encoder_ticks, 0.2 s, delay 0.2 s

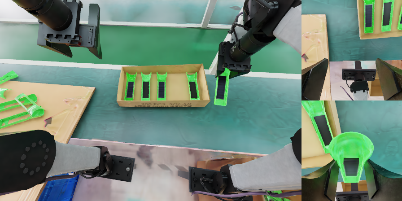R joints 2 100 91 -61 2 4, 369 -199 172, 35 -2 -94, -3 -100 1, 44. L joints 12 86 110 -87 5 9, 277 258 312, 44 1 -90, 3 -100 0, 87. Camera 23 28 549, 46 8 -88, 13 -99 -2
2074,3184,3084,1359,2072,2089,44,2182,3032,3298,1055,2100,2153,87

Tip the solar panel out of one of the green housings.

1973,3096,3015,1471,2034,2004,0,2182,3032,3298,1055,2100,2153,87
